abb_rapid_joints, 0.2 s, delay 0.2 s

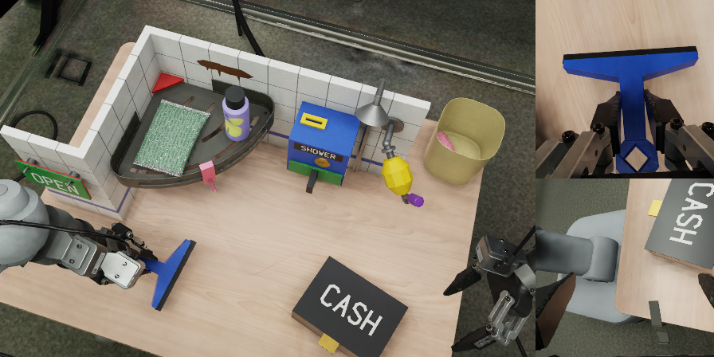R joints 49 49 -114 93 72 -10 -67, 314 -110 195, -50 49 -72, 86 15 -49, 99. L joints -43 17 104 -118 4 -6 48, 278 351 91, 24 -32 -92, -94 16 -30, 19. Camera 83 78 994, 41 14 -90, 32 -95 0
T_ROB_R: MoveAbsJ [49.2,48.5,-113.8,93.3,71.9,-10.4,-67.2], vmax, fine, tool0;
T_ROB_R: g_MoveTo 98.8;
T_ROB_L: MoveAbsJ [-42.8,16.7,104.2,-117.7,3.8,-6.1,47.8], vmax, fine, tool0;
T_ROB_L: g_MoveTo 19.2;

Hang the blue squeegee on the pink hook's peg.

T_ROB_R: MoveAbsJ [49.0,48.3,-113.2,93.2,71.9,-10.3,-67.9], vmax, fine, tool0;
T_ROB_R: g_MoveTo 100.4;
T_ROB_L: MoveAbsJ [-35.9,3.2,106.4,-135.6,28.0,16.9,39.4], vmax, fine, tool0;
T_ROB_L: g_MoveTo 0.0;
